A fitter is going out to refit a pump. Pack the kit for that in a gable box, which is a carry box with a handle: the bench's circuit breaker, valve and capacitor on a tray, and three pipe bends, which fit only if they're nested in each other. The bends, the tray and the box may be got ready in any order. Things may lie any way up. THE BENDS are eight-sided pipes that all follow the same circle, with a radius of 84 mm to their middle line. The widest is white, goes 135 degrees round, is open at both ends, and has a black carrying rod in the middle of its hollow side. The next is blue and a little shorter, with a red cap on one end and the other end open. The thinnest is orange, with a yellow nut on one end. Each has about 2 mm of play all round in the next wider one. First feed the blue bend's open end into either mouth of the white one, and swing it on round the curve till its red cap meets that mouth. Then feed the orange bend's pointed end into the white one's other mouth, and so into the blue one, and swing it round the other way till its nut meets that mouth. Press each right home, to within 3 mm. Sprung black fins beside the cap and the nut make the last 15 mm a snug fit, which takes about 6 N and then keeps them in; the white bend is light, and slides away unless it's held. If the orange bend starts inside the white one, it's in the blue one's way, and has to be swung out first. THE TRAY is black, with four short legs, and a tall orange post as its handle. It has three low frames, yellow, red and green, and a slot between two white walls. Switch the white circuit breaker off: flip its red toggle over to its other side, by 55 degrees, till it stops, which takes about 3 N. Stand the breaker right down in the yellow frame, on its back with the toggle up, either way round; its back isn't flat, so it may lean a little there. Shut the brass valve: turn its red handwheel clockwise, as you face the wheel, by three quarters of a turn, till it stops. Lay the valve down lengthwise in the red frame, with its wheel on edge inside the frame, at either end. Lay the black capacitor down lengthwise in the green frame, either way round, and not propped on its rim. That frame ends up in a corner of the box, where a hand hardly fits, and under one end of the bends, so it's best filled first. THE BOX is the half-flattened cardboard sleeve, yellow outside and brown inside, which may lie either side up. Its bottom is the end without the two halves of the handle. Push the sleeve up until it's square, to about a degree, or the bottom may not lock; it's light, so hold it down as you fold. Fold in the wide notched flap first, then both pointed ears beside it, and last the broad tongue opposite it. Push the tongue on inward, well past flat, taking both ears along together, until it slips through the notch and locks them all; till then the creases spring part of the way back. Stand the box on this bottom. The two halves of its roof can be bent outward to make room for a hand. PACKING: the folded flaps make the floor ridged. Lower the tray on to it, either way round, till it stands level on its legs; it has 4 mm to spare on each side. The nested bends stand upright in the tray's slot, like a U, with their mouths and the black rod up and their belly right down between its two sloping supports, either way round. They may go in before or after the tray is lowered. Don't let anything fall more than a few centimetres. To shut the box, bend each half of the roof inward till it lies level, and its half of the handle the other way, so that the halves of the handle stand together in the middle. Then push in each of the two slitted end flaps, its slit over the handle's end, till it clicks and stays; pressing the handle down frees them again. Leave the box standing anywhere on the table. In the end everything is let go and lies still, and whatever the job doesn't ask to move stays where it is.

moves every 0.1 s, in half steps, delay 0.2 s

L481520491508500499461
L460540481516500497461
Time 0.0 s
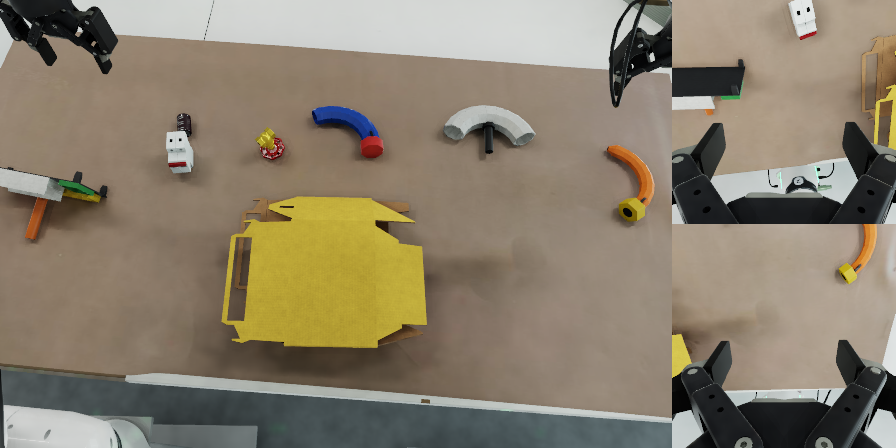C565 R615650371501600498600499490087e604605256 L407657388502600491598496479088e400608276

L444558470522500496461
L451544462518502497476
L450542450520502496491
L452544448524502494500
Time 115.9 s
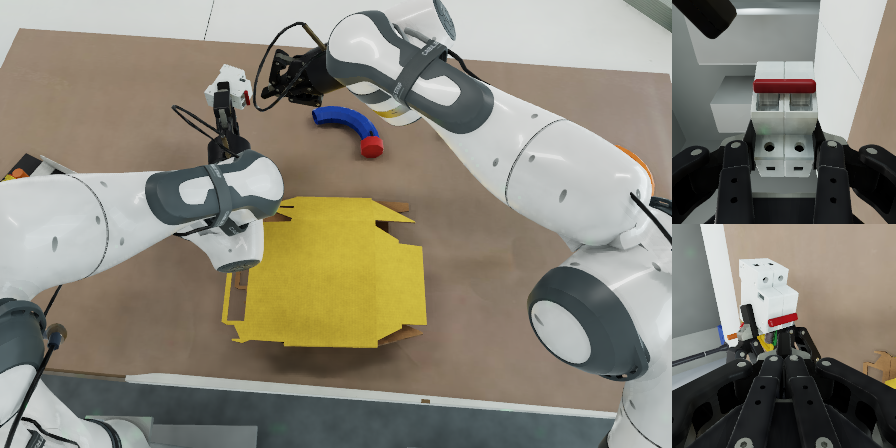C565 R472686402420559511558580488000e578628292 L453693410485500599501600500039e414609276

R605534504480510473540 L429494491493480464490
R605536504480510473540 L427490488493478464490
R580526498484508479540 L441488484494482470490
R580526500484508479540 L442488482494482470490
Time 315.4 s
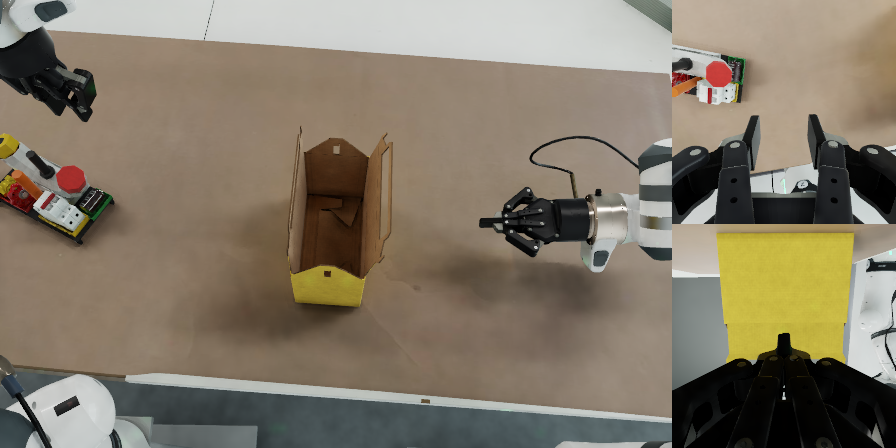C565 R568708348402518506494500400000e610609266 L408654366503600505596499472039e418608245

L425574516486514505500
L423578520486514505500
L419582522484516505500
L407582523484518505500e448486552
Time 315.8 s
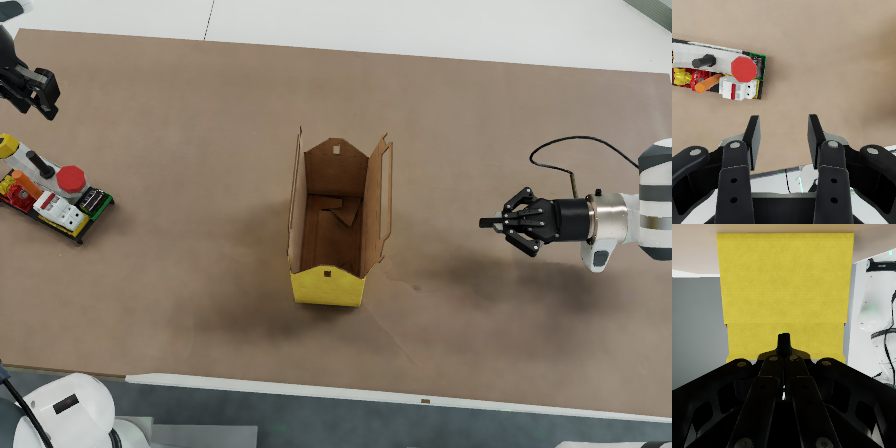C565 R568708348402518506494500400000e610609266 L396653367502600506595500470039e417608246

L427580520484516503500e452488548
L430588523484516503500
L432596525484516503500
L424604528484518505500
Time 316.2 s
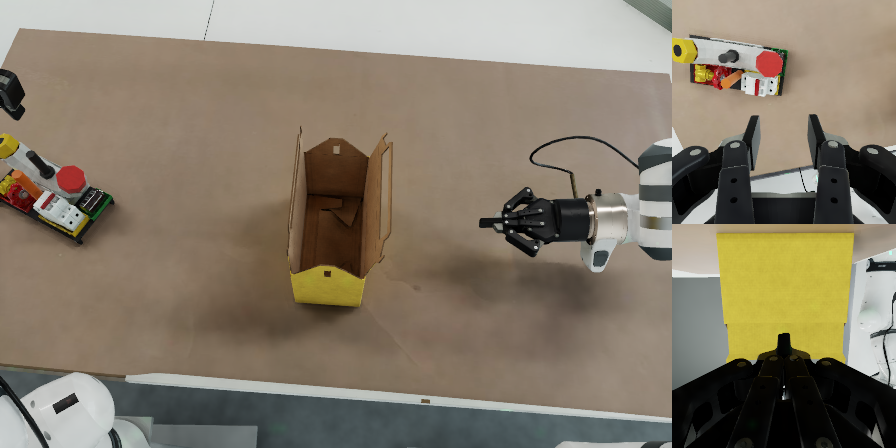C565 R568708348402518506494500400000e610609266 L383655368502600506595501468039e414607249

L442600525484518503500
L446616522484518503500
L447630518484518503500
L443644516484518505500
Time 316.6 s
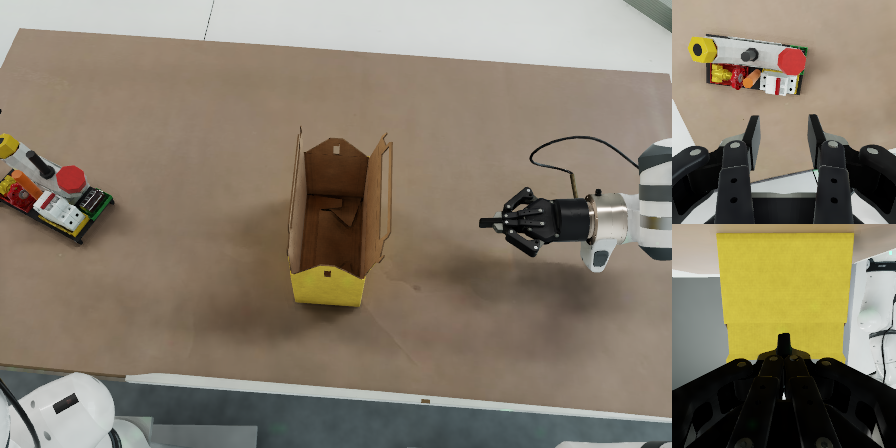C565 R568708348402518506494500400000e610609266 L373658370502600507594501465039e410606252

L459632511482516503500
L467642509482516503500
L473648508484518503500
L472656506484518505500
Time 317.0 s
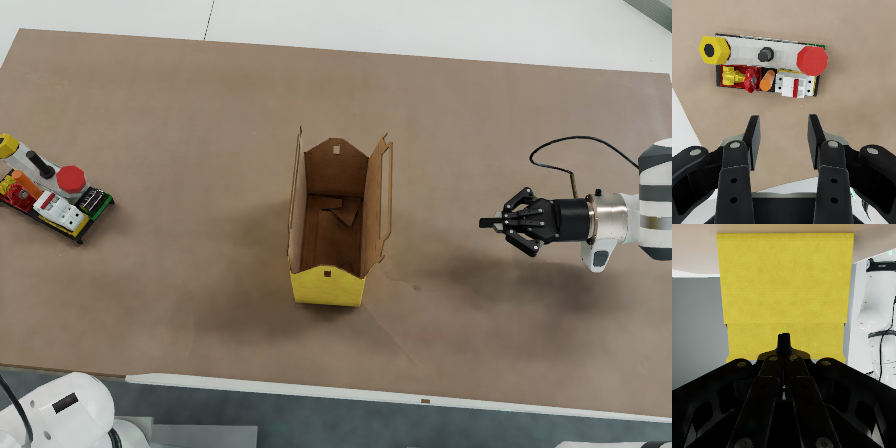C565 R568708348402518506494500400000e610609266 L365666372502600506593501463039e408606255

L474660502484518505500
L478654500484518503500
L486644497484518503500
L494624496484518503500
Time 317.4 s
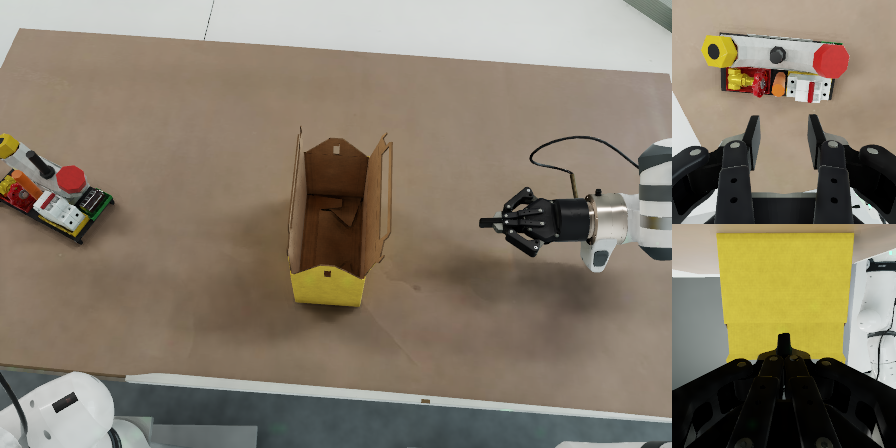C565 R568708348402518506494500400000e610609266 L360677373501600507592502462039e406606257

L500614494484516503500
L504610494484516503500
L504608494484516503500
L506608494484516503500
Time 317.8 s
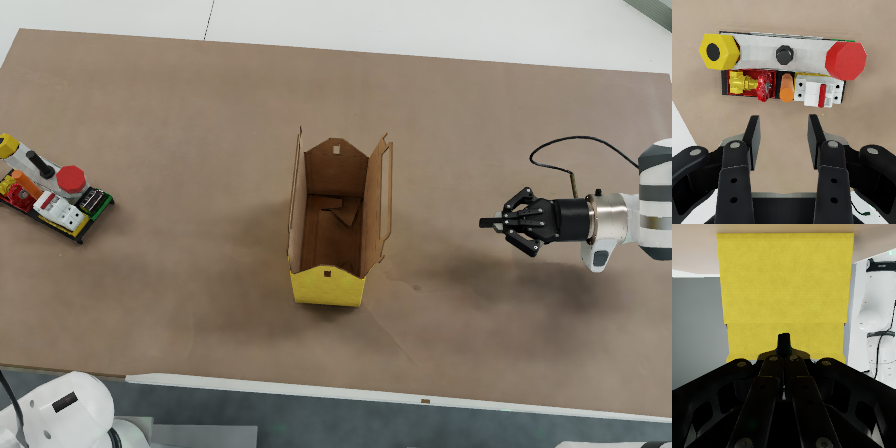C565 R568708348402518506494500400000e610609266 L357684374501600506592501460039e404605259

L506604494484516503500
L507602491484516503500
L509602491484516503500
L511604491484516503500
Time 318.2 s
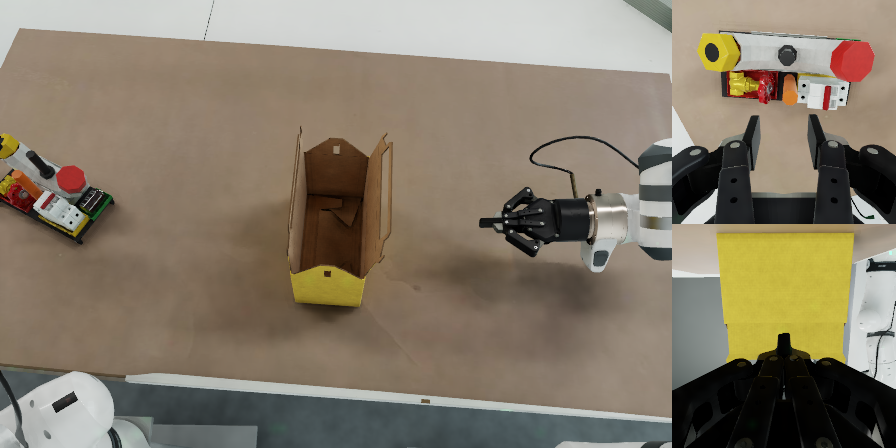C565 R568708348402518506494500400000e610609266 L356688374501600506592502460039e404605260

L511598491484514503500
L513594491484514501500
L513588491484514501500
L513584491484516503500
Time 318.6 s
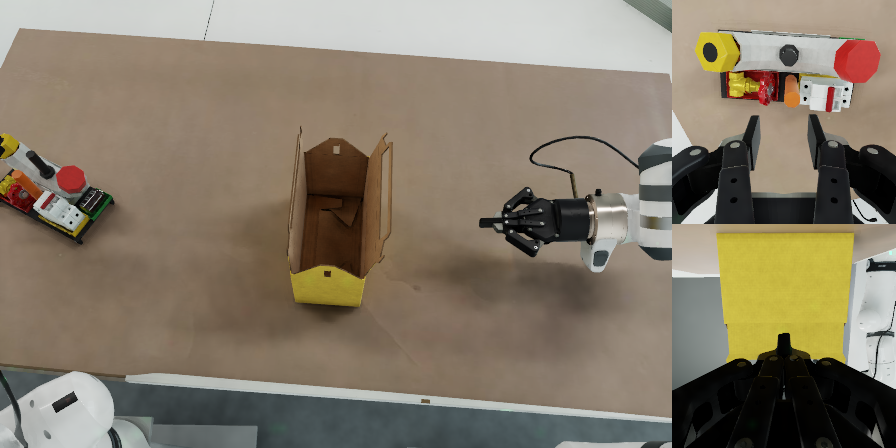C565 R568708348402518506494500400000e610609266 L356690374501600506592502460039e403605260

L513584491484516503500
L513584491484516503500
L513584491484514503500
L514584493484514501500
L516574497488512501500
L516562499490512501500
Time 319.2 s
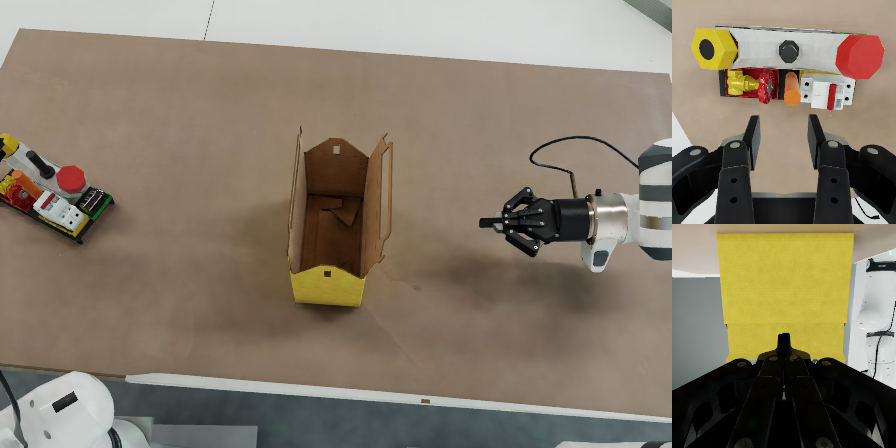C565 R568708348402518506494500400000e610609266 L355693373500600504591502459039e403605261

L516554497490512501500
L516552495490510501500
L516550495490510501500
L516550495490510501500
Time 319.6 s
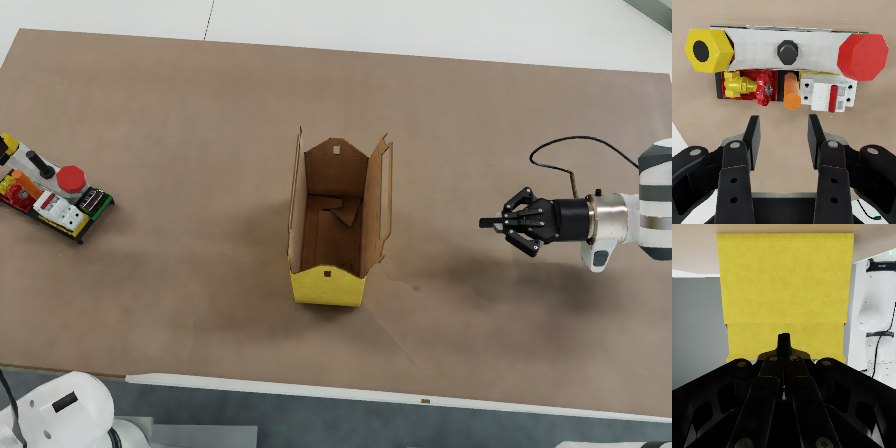C565 R568708348402518506494500400000e610609266 L355695374501600504591501458039e402606262

L516550495490510501500
L516550495490510501500
L516550495490510501500
L514546497492508501500
L510534501494506500500
L504518502
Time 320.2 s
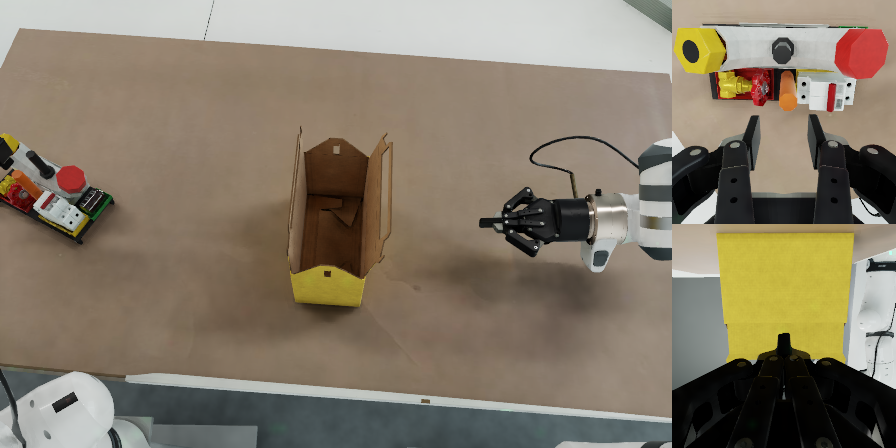C565 R568708348402518506494500400000e610609266 L357698373501600501589500455039e402606263

L500504500
hold
hold
hold
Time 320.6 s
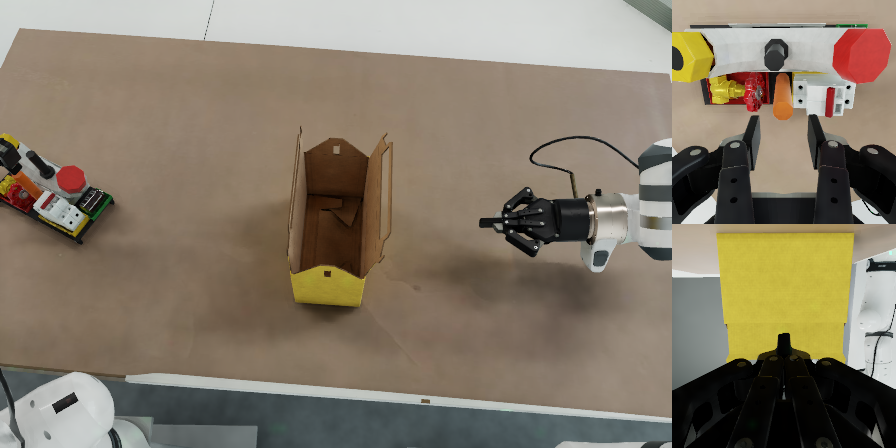C565 R568708348402518506494500400000e610609266 L358701373501600499589499454039e401606264

L500516500
L500532500
L500548500
L502554500
L502548500
L502540500
L500532500
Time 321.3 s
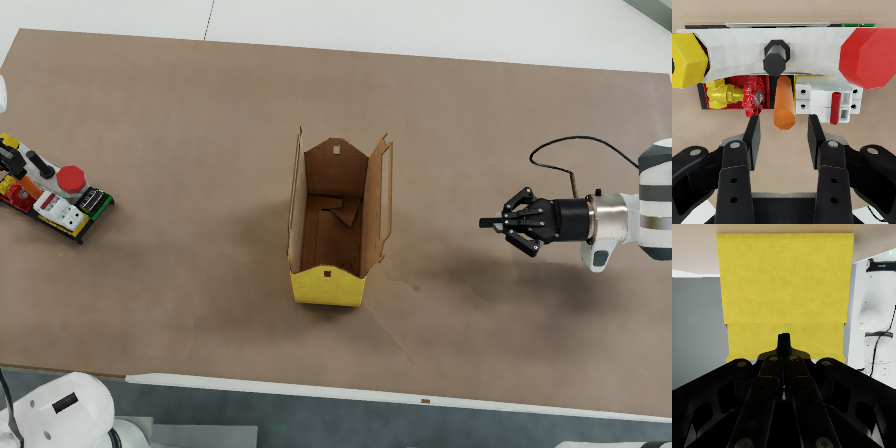C565 R568708348402518506494500400000e610609266 L357707373500600499588499453039e400606265

L500526500
L502524500
L502518498
L502518498
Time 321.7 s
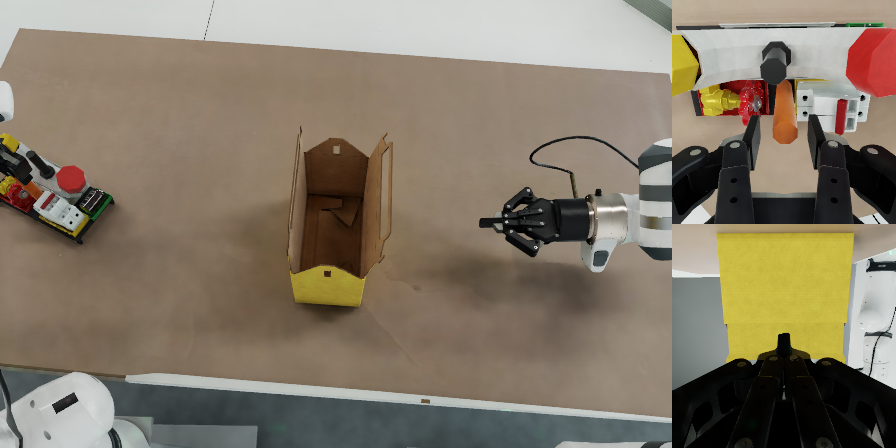C565 R568708348402518506494500400000e610609266 L357711373500600499588499453039e399606267

L502520498
L502518500
L502514500
L500510500
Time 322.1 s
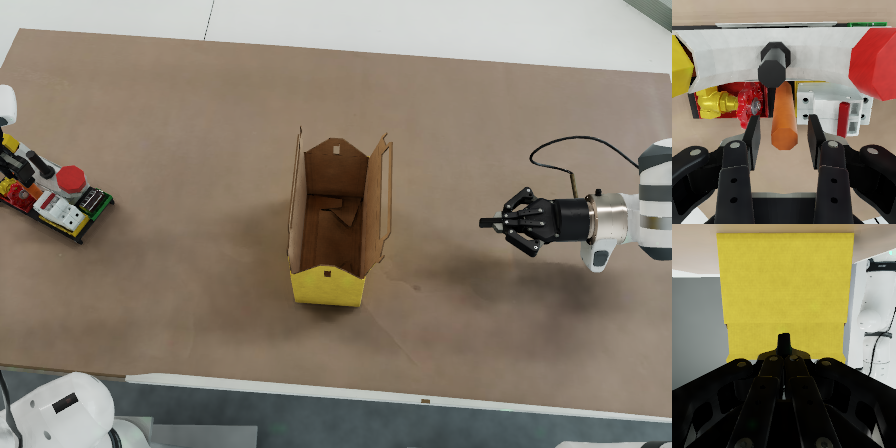C565 R568708348402518506494500400000e610609266 L357713373500600499588499453039e399606267

L500508500
L500506500
L500506500
L500506500
L500506500
L500506500
L500504500
hold
